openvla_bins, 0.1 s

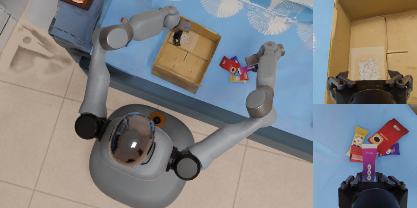R 509 -195 1780, 2 12 99, -30 -95 12, 32. L 149 -362 1800, 30 12 95, -41 91 1, 100. Camera 1737, 0 -19 -98

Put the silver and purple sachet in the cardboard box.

117 123 117 127 130 136 62 119 125 111 128 129 128 252
